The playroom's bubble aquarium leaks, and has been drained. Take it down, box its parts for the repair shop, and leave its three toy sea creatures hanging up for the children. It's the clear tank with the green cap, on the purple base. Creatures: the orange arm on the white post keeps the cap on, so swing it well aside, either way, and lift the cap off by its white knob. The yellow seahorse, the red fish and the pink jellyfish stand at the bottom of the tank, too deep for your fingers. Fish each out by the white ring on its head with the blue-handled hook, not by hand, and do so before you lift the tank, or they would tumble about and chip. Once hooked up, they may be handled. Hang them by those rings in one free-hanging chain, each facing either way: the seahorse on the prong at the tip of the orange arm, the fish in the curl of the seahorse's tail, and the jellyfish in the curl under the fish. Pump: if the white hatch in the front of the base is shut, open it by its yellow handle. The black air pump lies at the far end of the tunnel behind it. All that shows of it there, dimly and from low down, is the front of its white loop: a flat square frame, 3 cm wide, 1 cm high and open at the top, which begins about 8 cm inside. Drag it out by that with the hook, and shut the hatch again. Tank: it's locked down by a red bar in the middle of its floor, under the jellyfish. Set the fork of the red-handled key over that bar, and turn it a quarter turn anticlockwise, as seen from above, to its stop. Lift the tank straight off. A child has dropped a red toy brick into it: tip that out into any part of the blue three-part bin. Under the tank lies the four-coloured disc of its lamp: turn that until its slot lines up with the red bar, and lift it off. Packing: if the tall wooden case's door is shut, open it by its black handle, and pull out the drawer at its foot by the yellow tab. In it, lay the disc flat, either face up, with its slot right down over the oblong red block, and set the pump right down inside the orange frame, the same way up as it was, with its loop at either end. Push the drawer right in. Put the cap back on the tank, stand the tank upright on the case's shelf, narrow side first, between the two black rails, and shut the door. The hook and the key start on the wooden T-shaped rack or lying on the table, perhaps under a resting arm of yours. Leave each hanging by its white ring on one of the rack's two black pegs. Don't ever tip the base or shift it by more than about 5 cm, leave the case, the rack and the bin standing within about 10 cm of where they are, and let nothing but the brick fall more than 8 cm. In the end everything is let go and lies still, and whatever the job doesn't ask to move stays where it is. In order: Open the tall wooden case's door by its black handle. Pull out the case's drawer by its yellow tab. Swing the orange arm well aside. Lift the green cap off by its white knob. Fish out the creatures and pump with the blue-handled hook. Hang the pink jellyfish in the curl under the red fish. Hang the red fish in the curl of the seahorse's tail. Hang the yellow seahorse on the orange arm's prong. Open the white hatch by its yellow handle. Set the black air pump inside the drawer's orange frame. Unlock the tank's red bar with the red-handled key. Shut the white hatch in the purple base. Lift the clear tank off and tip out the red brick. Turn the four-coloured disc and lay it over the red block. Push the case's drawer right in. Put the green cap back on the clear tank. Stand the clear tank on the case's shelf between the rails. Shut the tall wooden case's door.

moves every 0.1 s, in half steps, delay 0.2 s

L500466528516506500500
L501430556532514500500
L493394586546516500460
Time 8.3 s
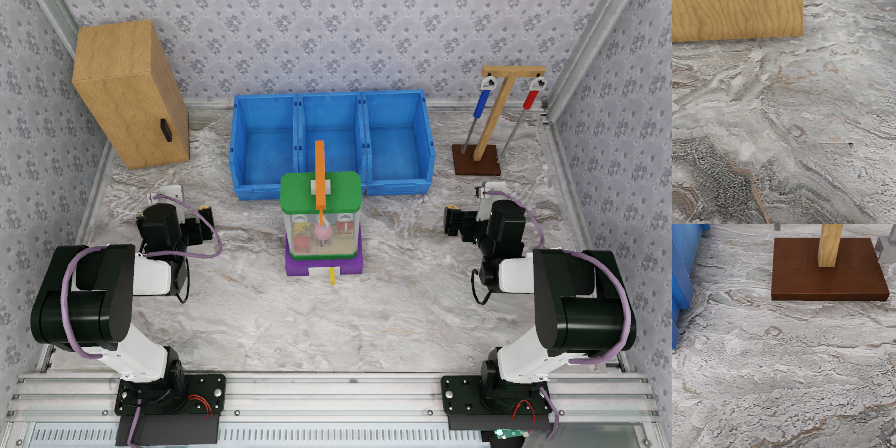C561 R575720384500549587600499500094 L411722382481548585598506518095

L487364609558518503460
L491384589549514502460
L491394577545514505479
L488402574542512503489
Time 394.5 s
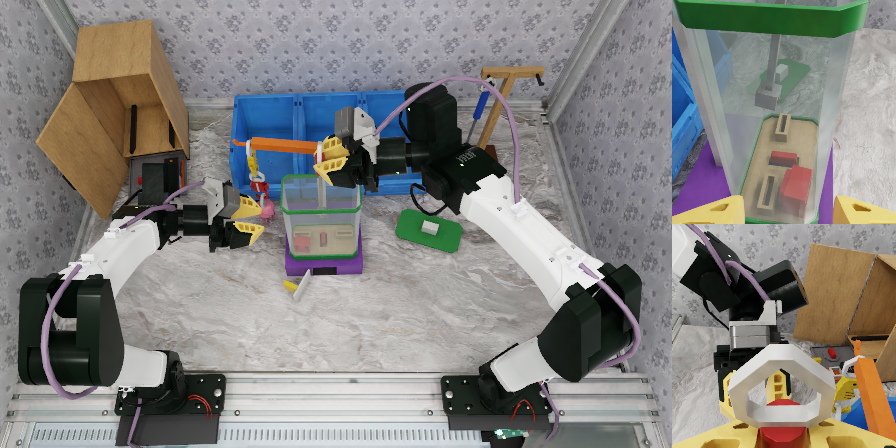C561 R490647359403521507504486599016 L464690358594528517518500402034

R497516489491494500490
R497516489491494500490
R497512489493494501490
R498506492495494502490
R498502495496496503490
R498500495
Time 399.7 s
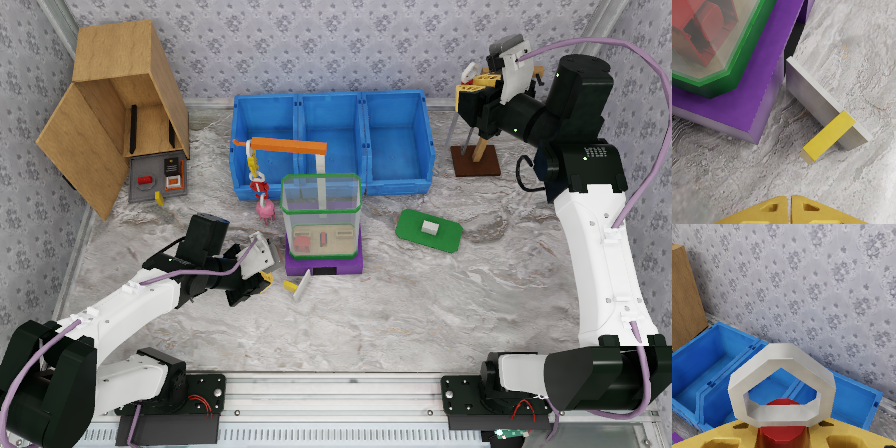C561 R548633386443525578581502559016 L466719341562574525537500407000

R542500519522500494490
R559520529517504494490
R551520528515504494490
R550520530516504493490
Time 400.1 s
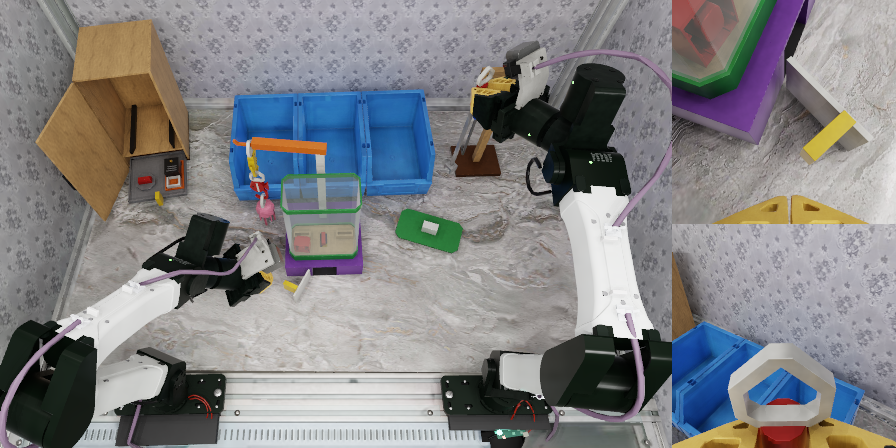C561 R556637389444522580582501558016 L466719341562574525537500407000

R552520529516502493490
R564526534516504493490
R549516527514504492490
R547520526514504492490
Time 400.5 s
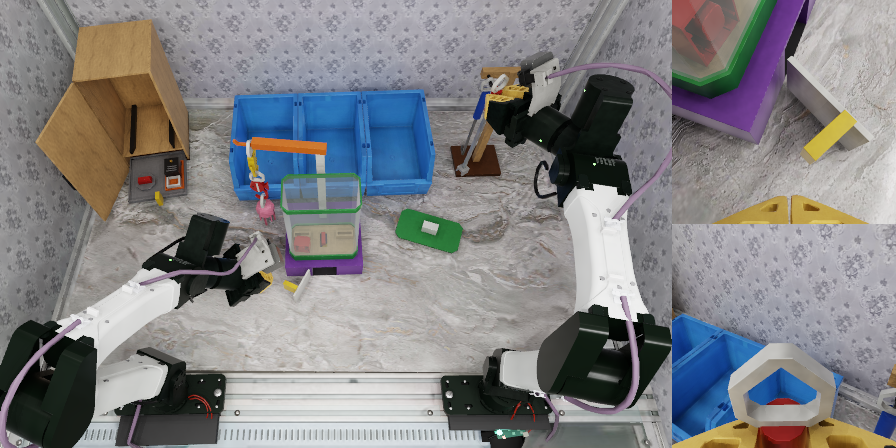C561 R564644393446522582584501555016 L465719341562574525537500407000

R552520527514504492490
R566530533514506492490
R552522527511504492490
R550522526511502492490
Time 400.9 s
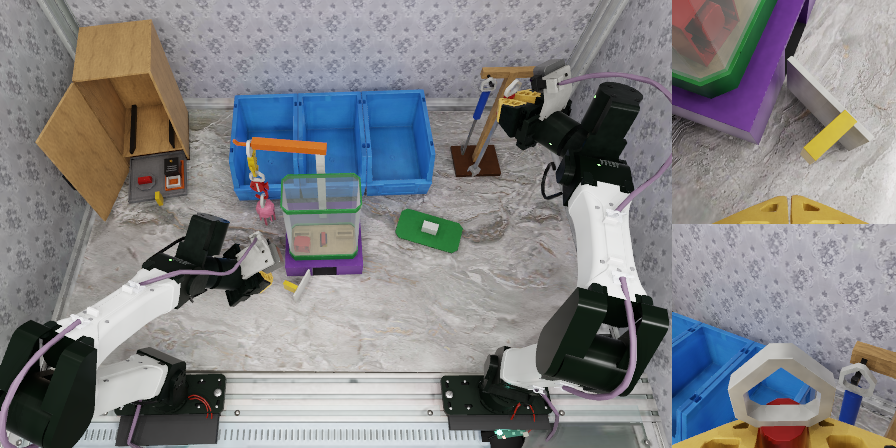C561 R574652397449521584586501552016 L465719341562574525537500407000

R551520524514502492490
R566530530514506492490
R551526524511504492490
R546526524508504493490
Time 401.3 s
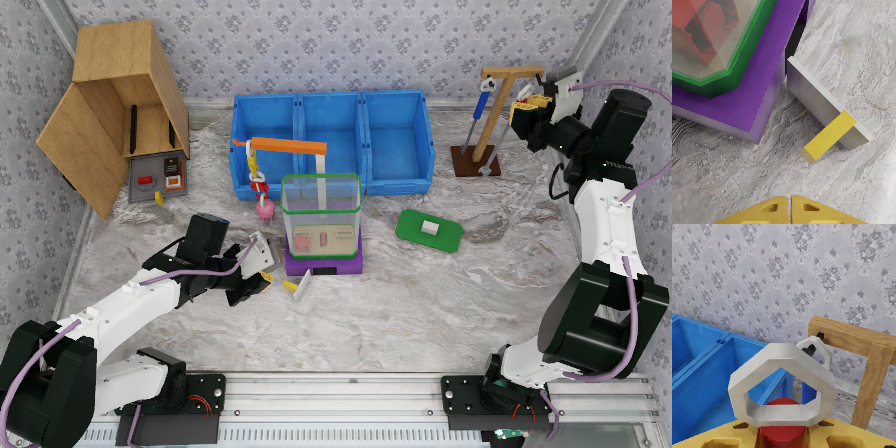C561 R580657401451521585587501550016 L465719341562574525537500407000

R543518522509502491490
R548520520509504491490
R548522520508504493490
R539512517508504493490
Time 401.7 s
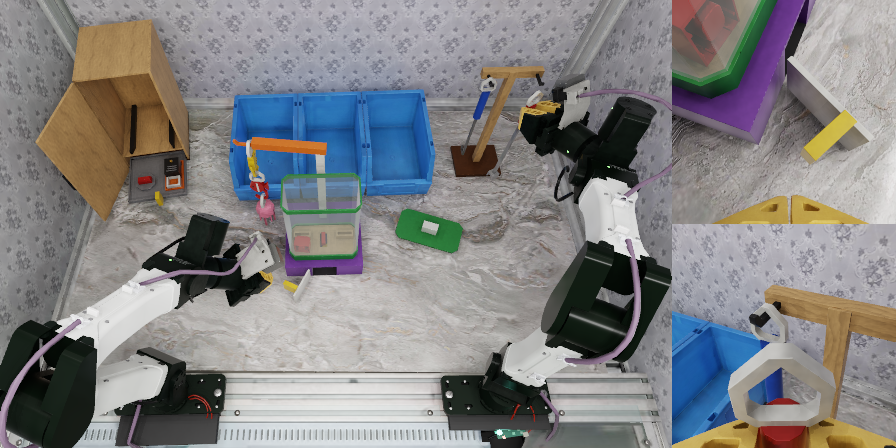C561 R587664404453522586588502548016 L465719341562574525537500407000

R531506515509502491490
R527502513509502491490
R527500513509502491490
R527500513508502493490
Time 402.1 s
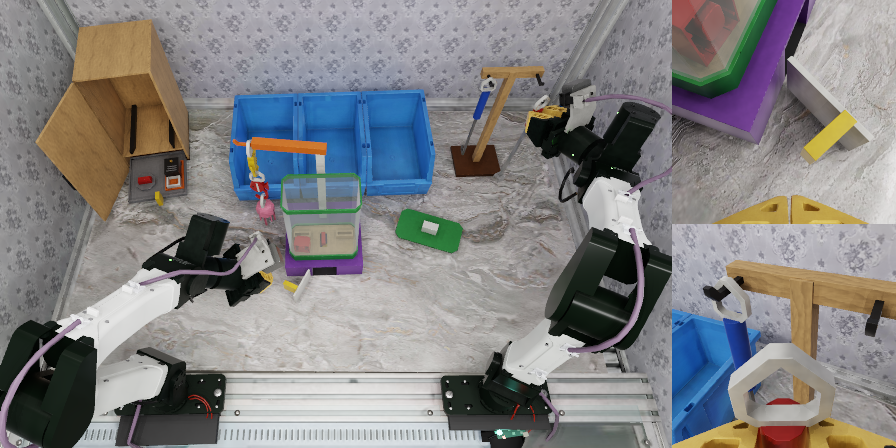C561 R592668406454522586589503546016 L465719341562574525537500407000

R527498513507502492490
R525496512507502492490
R519486511507504492490
R514478512507506492490
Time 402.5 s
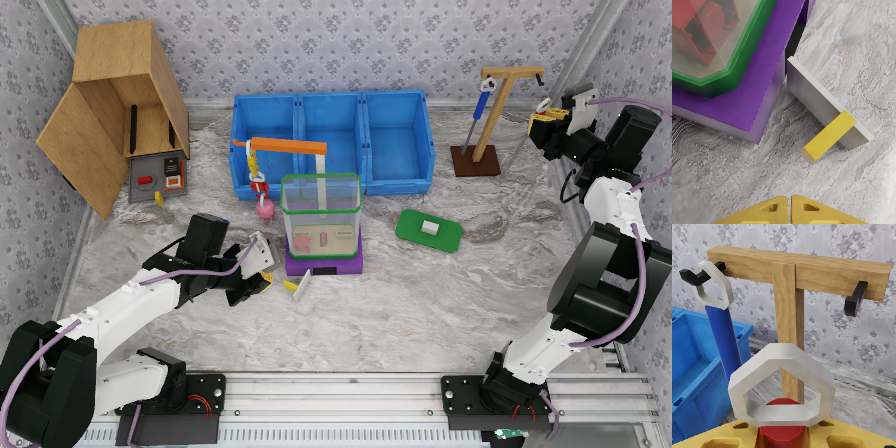C561 R594671407455523586589504545016 L465719341562574525537500407000

R512474511507504492490
R512474511507504492490
R512474511507504492490
R512476511507504492490
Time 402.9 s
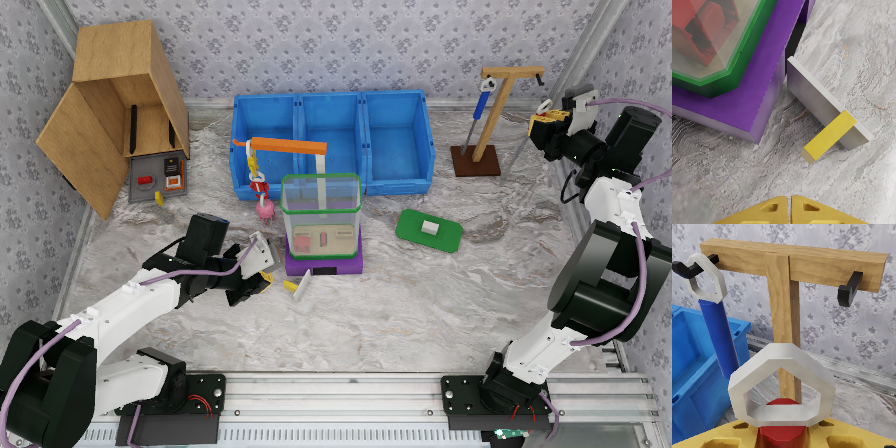C561 R595672407455523586589505545016 L465719341562574525537500407000

R513478510507504492490
R511484509506504494490
R510492506503504495490
R510490506503504495490
